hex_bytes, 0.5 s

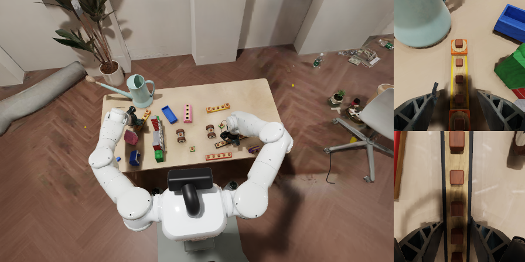R 197 1288 607, 0 100 0, -36 0 93, 31. L -399 1242 730, 22 86 45, 90 0 -43, 51. Camera 1304, -2 89 46, 100 2 0

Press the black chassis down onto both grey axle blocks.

8C88795F38127F6875FFF8008008008008008005F7
